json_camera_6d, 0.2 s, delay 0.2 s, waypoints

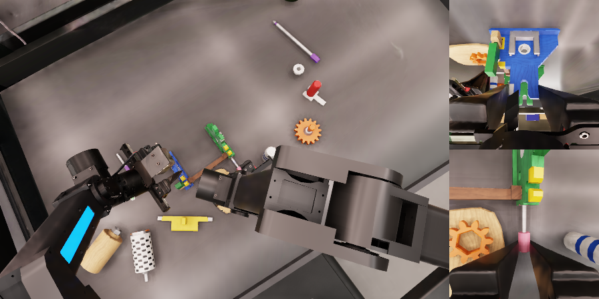R 44 61 742, 6 -16 98, 79 -60 -15, 14. L -124 38 674, 61 -29 74, -58 -80 16, 40. Camera 767, -1 -19 -98
{"right": {"position": [0.044, 0.061, 0.742], "rotation": [-0.612, -0.786, -0.090, 0.789, -0.597, -0.149], "gripper": 0.014}, "left": {"position": [-0.124, 0.038, 0.674], "rotation": [-0.543, 0.524, 0.656, -0.579, -0.800, 0.160], "gripper": 0.040}}

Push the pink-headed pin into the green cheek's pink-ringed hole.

{"right": {"position": [0.040, 0.055, 0.743], "rotation": [-0.622, -0.778, -0.086, 0.780, -0.607, -0.150], "gripper": 0.000}, "left": {"position": [-0.124, 0.039, 0.674], "rotation": [-0.537, 0.521, 0.663, -0.578, -0.800, 0.160], "gripper": 0.000}}
